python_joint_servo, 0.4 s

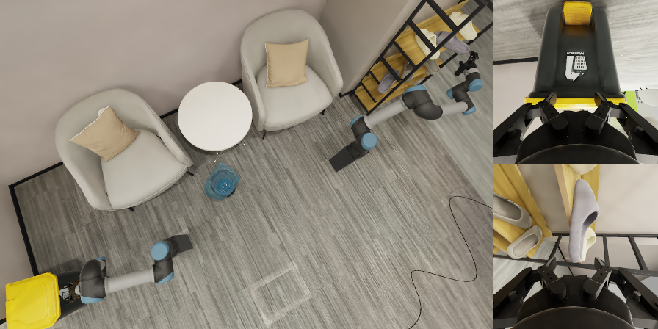R joints -281 -52 67 -167 -29 -114, 193 -1692 296, 78 -59 -22, 18 -13 98, 81. L joints -105 -23 92 -224 -87 -182, 62 1660 -184, 18 89 -42, -98 19 0, 81. Camera -149 265 1869, 22 -11 -97, -46 -89 0
right.servo_j([-4.904, -0.910, 1.166, -2.923, -0.498, -1.992])
right.gripper.move(0.081)
left.servo_j([-1.831, -0.402, 1.600, -3.909, -1.510, -3.174])
left.gripper.move(0.081)

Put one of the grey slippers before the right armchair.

right.servo_j([-4.878, -0.718, 1.023, -3.408, -0.463, -1.602])
right.gripper.move(0.072)
